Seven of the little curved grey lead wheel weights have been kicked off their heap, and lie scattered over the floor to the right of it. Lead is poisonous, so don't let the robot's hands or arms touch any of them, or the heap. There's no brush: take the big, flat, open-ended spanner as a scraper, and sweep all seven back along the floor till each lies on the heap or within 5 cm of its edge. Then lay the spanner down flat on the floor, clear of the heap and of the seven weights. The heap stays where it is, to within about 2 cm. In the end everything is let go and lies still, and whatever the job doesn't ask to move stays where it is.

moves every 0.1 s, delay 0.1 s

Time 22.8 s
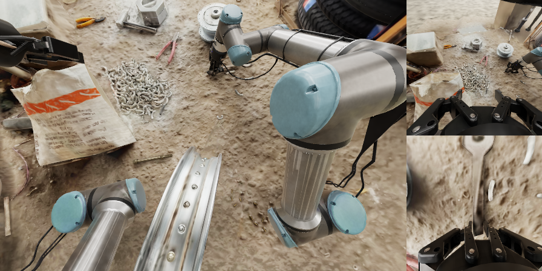C574 R506682385481598502530508405034 L413579319501587549600498501088

R512496458500520502490
R510496460500524502490
R508497466501527501490
R505497470501529501490
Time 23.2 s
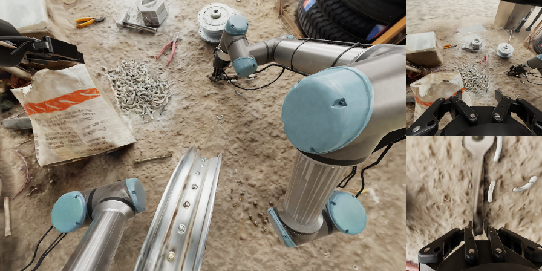C574 R509681375480598505513508401034 L413579319501587549600498501088

R503498476501529501490
R503498481501528501490
R502498486500524501490
R502498489500521501490
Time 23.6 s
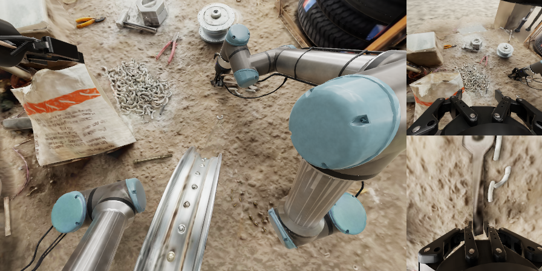C574 R510681369482598510490508401034 L413579319501587549600498501088

R501498493500516501490
R501498495501513501490
R501498497501509501490
R501498498501505500490
